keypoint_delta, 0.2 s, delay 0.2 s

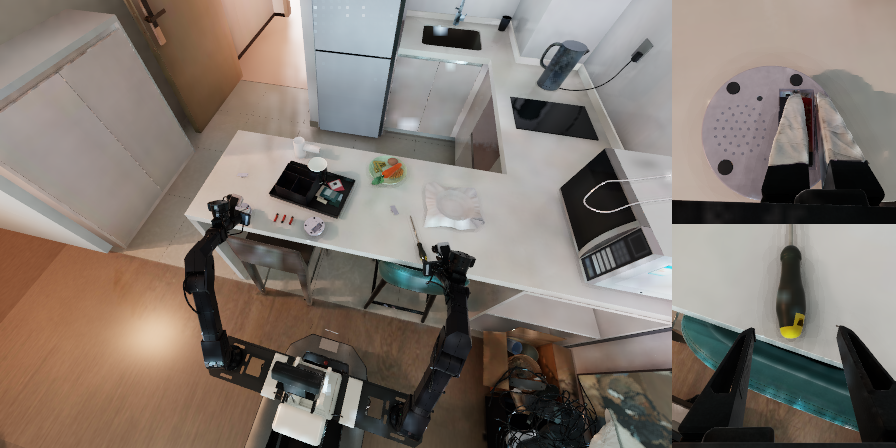R 371 948 425, -9 64 76, 99 1 12, 55. L -397 973 672, 21 54 82, 95 9 -30, 9. Camera 1023, 0 85 53, 100 0 0

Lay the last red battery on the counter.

R501502501498501498498502498 L538479502492504501503507496
